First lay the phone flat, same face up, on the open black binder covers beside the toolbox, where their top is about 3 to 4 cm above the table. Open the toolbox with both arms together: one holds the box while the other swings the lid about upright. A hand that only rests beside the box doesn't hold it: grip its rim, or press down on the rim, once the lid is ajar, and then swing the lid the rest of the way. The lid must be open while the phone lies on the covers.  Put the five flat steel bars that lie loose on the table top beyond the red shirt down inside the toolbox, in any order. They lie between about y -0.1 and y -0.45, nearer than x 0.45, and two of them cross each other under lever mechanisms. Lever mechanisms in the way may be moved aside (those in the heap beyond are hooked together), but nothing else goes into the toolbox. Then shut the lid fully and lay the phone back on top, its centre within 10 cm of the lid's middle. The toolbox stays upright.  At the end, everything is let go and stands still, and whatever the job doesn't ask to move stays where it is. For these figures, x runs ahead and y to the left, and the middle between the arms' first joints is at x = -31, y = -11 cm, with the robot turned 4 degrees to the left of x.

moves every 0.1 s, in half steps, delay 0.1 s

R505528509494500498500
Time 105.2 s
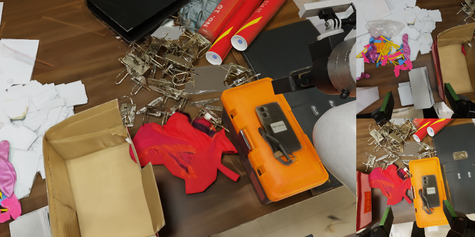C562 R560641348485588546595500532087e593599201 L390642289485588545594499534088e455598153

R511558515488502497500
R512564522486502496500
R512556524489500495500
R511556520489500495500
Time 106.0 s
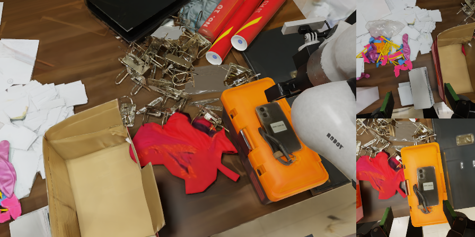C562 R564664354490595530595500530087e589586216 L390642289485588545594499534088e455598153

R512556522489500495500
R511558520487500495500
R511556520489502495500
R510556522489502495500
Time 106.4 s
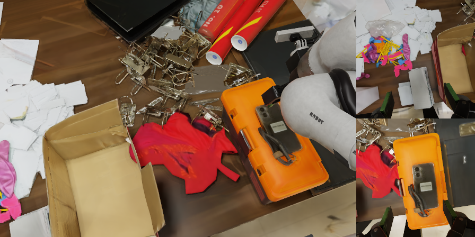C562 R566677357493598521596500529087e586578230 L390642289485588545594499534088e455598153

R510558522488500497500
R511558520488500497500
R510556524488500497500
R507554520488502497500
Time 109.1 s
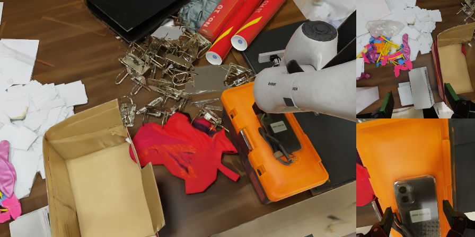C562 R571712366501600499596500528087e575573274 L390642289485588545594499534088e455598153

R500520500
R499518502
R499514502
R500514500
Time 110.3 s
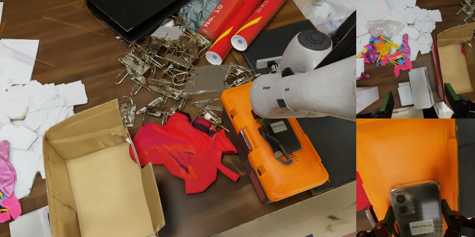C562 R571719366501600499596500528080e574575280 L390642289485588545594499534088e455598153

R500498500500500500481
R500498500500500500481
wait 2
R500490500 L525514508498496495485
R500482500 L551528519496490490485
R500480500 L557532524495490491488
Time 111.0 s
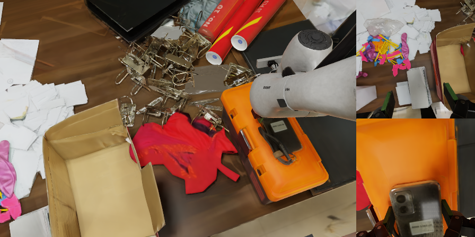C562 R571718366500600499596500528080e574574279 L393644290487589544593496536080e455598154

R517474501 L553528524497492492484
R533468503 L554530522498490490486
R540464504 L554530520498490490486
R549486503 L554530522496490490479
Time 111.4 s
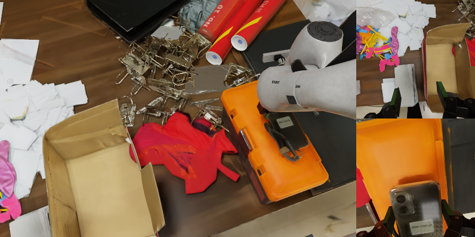C562 R575712367500600499596500527080e576574275 L405651294490591541590491543062e454596155

R560510506 L555530523496490490486
R563518509 L554530522495492491488
R560514512 L553528524498492490484
R558512511 L555530523496490488485
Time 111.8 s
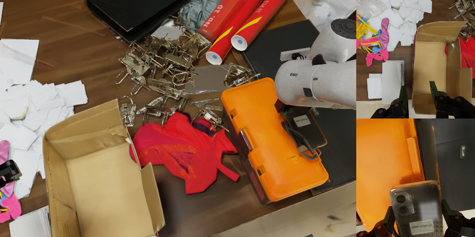C562 R587712368501600499596499527080e578574276 L416657299494593537586486549044e453592159

R562512508 L554530522498490490485
R561514510499498502490 L554530522497490492480
R558514511 L555530523496490490486
R561514510 L554530520496492490488
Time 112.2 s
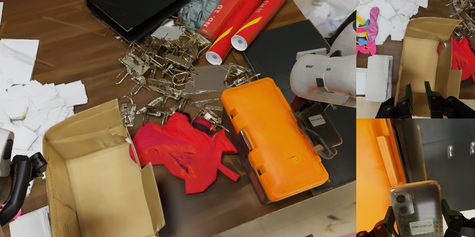C562 R600714369500600499596500528080e579575280 L428663303498594534581481556022e451589163

R559516509 L553528524498492490484
R558520511 L555528523496490490485
R559522509 L556528521496490490486
R553536509 L529514514498496495495
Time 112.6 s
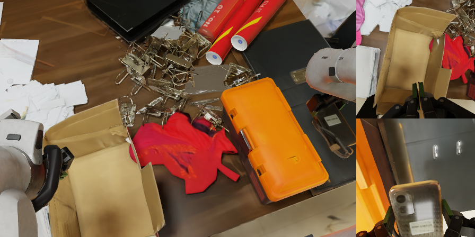C562 R613718371500600498596500528080e580577287 L439670307503595531575477562003e450584169

R546546510 L505502504
R540548508
R527554507
R515560506
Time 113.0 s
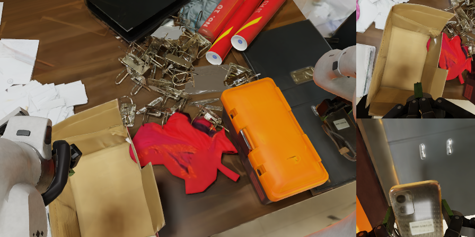C562 R622727372500600498596500528080e581582297 L441671308504595531574476563000e449583172

R513562505
R511564505 Le512504498
R503558503 Le512504498
R499560502
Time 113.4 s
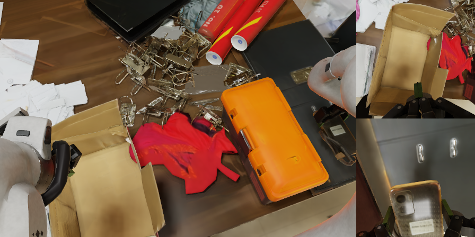C562 R624739372500600498596501528080e582588307 L441671308504595531574476563000e450583172

R501538503
R503526503
R501524503
R502534501
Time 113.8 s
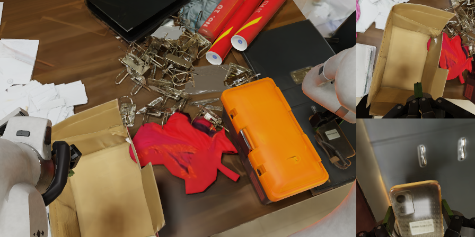C562 R623747373500600498596501528080e583593312 L441671308504595531574476563000e450583172

R502530501
R501518503
R502514501
R502518501
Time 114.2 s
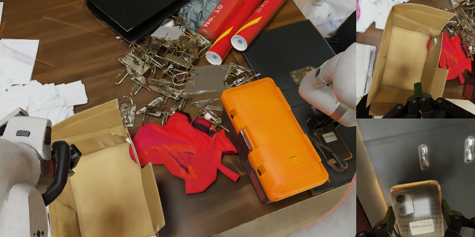C562 R623752373500600498596501528080e585596315 L441671308504595531574476563000e451583172

R502518501
R502512501
R502510501
R502508501
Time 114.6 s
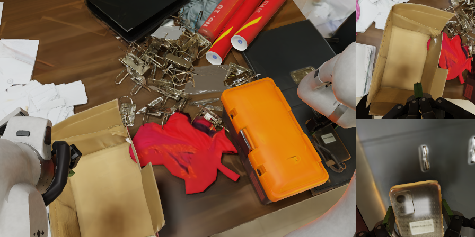C562 R623754373500600498596501528080e585597317 L441671308504595531574476563000e451583172

R502508501
R502504501501498498514
R503504499501498498507
R503504499500500500507
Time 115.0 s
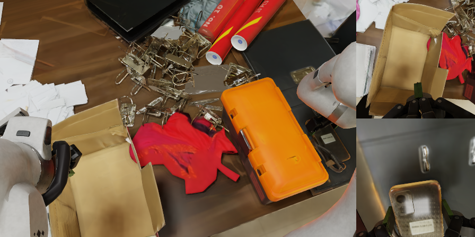C562 R623755373500600499596500529083e586598317 L441671308504595531574476563000e451583172

R502504496
hold
hold
hold
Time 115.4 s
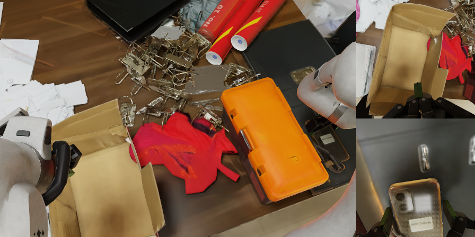C562 R624755373500600498596500529087e586597317 L441671308504595531574476563000e451583172

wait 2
R502470501 L525510502497496497500
R500440500 L550518506497494492500
R497418497 L566522508496494490500
R496450494 L536512506499494493500
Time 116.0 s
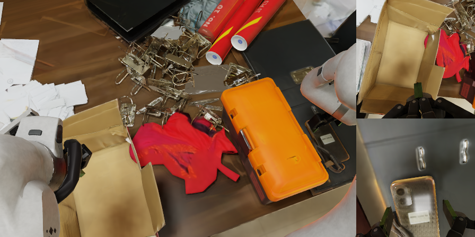C562 R624748373500600499596500529087e584594314 L448673309507595529571475566000e450582174

R496460494 L534512506499494493500
R495448496 L548514505497494492500
R491422496 L564522507496494490500
R494446493 L536512506499494493500
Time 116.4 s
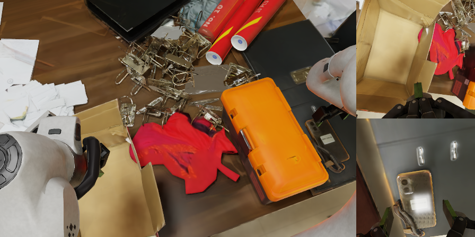C562 R623736374500600499596500529087e582587306 L458676310512596527567472569000e449580178

R485462494498500495500 L533512505499494493500
R472458499498500488500 L549516503497494492500
R458434502501502487500 L566522508496494490500
R477456493500502494500 L537512509498496495500
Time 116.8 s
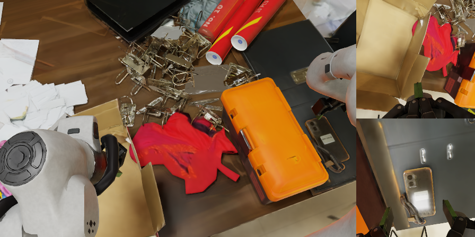C562 R619726374504600499596496529087e579582298 L468680311517595525562470573000e448578183

R477472493498502488500 L534512506498496495500
R459474500497502481500 L550516504498492490500
R436460504498502478500 L565522505496492488500
R443460496500504480500 L561522510496492490500
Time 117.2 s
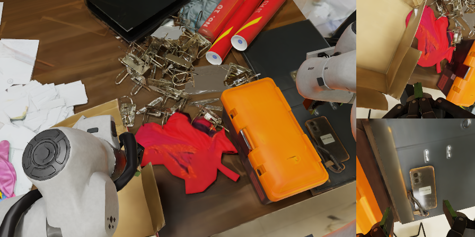C562 R610718375514599499595487528087e577578290 L478683312521595524557468576000e448576189

R453466498500504478500 L559520509496492490500
R446470499500504480500 L562520508498492490500
R441470501498504480500 L560522508498492490500
R447466502498504480500 L562520506496492490500
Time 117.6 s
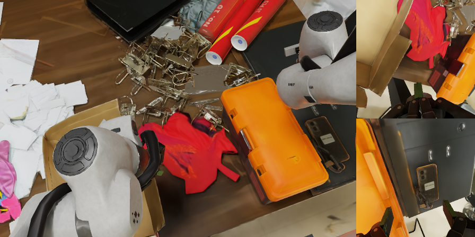C562 R598711375528596498593473526087e575576283 L490688314527594522549466580000e447574199

R446468504500504480500 L560520508496494490500
R443472502500504480500 L557520509498494490500
R443476502500502478500 L562520508496492490500
R442480504500502478500 L562520506496492490500
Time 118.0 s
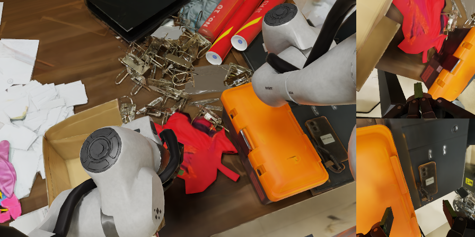C562 R586705376541591497589461524087e571575282 L503692315534592521543466584000e446573209

R441488506500504478500 L558522511496492490500
R440494508500504478500 L558524511498492488500
R440496508500504478500 L559524509498492490500
R441502506500504478500 L557526513496492490500
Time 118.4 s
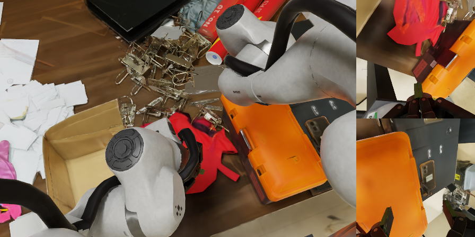C562 R572703377554584496582448523087e564577286 L516697317540589520535465587000e446574222

R442506508500504478500 L556526517496492490500
R440510508500502478500 L553528518496492490500
R439510507500502478500 L554532516498492490500
R440510508500504480500 L555532519498492488500
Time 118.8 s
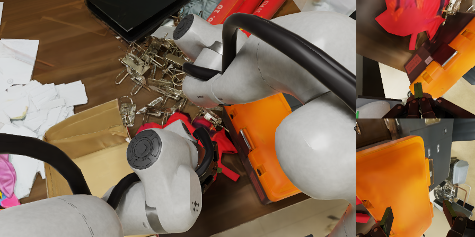C562 R559705378566575495574436522087e553583293 L527703320546587519526466590000e446578237

R442510508500504480500 L552532520496494490500
R440512508500504480500 L550534521496494490500
R438512509500504478500 L550532525496492490500
R439512507501504481500 L549536523498492490500
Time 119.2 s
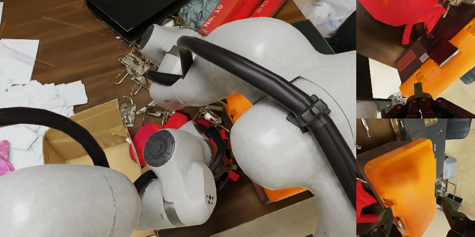C562 R546708380576565494565427521087e542592300 L538710324552583519518468593000e446585251

R457528510501504483500 L551538523498492488500
R475538513500504485500 L551534523496492488500
R485542515499502487500 L547532522496494490500
R487520510501502492500 L525518513
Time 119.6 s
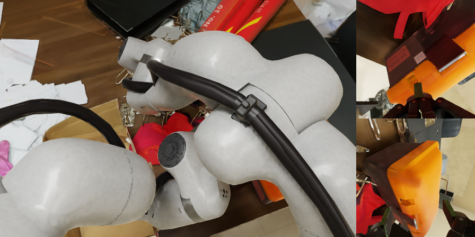C562 R538716382583556492556420520087e531603306 L549718329558579520510470595000e448595264

R503512503 L507502503
R517514505 L500498496
R521526507
R514522508
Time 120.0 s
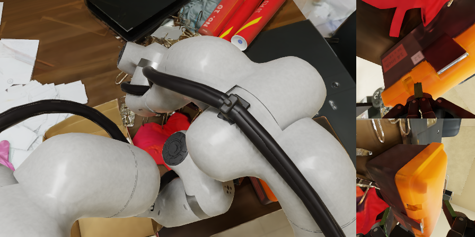C562 R538721383584554491555419519087e529608309 L551719330559578520509470595000e449598267

R508510506
R508506506
R510508506
R511512505
